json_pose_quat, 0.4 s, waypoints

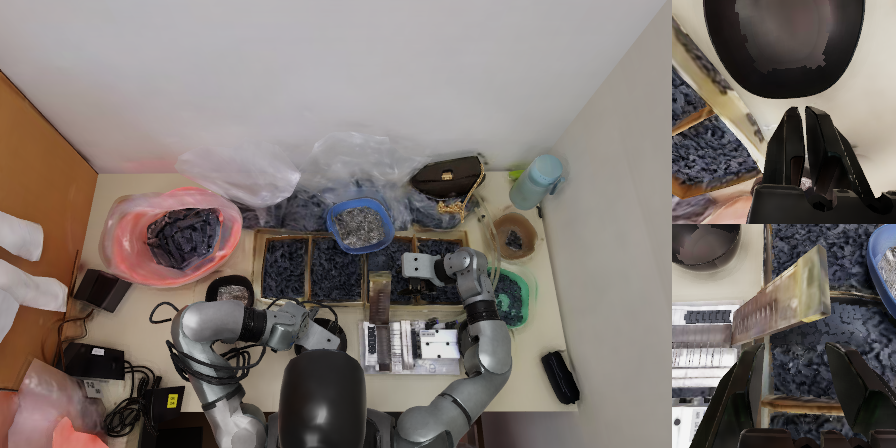R 319 -142 103, -3 68 -73, 100 1 -3, 42. L 199 79 87, -1 0 -100, -89 46 1, 5. Camera 26 -4 1120, 39 1 -92, 3 -100 0
{"right": {"position": [0.319, -0.142, 0.103], "rotation": [0.269, -0.659, -0.658, -0.246], "gripper": 0.042}, "left": {"position": [0.199, 0.079, 0.087], "rotation": [0.004, 0.519, -0.855, -0.004], "gripper": 0.005}}

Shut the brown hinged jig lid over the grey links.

{"right": {"position": [0.326, -0.140, 0.112], "rotation": [0.277, -0.651, -0.655, -0.265], "gripper": 0.043}, "left": {"gripper": 0.004}}
